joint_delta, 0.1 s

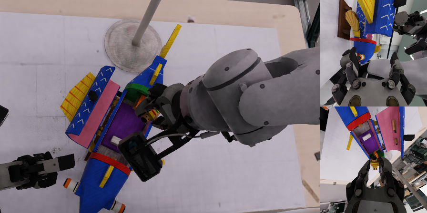R joints 4 -70 -25 -109 -43 -23 52, 309 26 221, 15 25 -96, 76 60 27, 25. L joints 92 -37 -54 -84 -30 -39 -48, 232 178 174, 20 -95 -24, 1 -24 97, 89. Camera 147 199 852, 26 -28 -92, -8 -96 27

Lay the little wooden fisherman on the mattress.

R504423494558523421506475 L500500500500500500500501
